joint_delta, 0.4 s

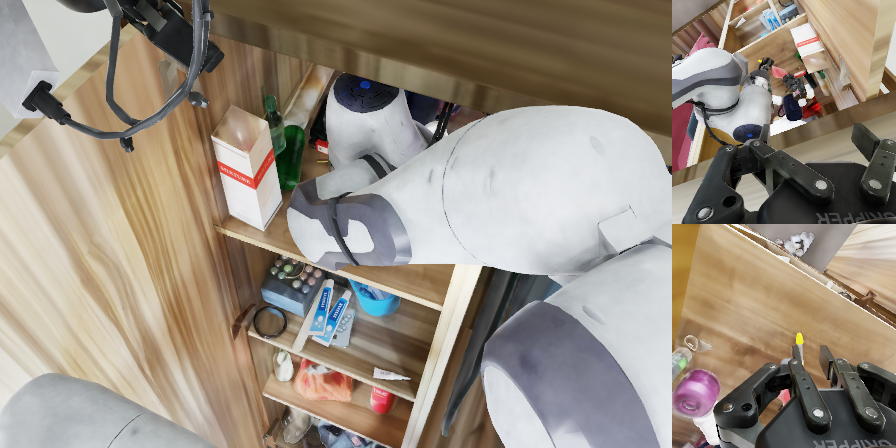R joints 84 8 -47 -135 -1 149 19, 444 91 40, 19 1 -98, -33 94 -5, 27. L joints -13 -62 12 -131 1 102 31, 315 240 468, 49 -20 -85, 56 82 14, 88. Camera -105 6 835, 56 13 -82, 22 -98 0

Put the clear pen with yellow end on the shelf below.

R455555532551560511412499 L500500500500500500500501
